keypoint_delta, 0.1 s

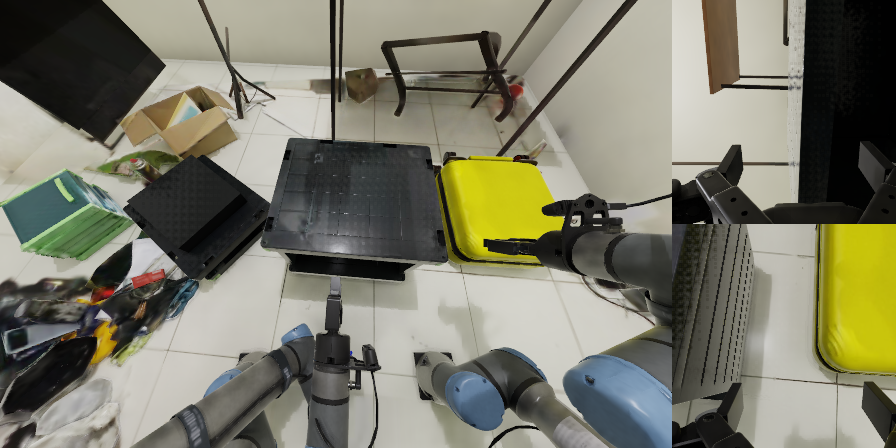R 426 458 160, 2 90 44, 100 -2 1, 87. L 2 476 69, 7 3 100, 4 100 -3, 87. Camera 865, 0 91 42, 100 0 0

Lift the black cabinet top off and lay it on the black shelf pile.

L505505499502498501504498499
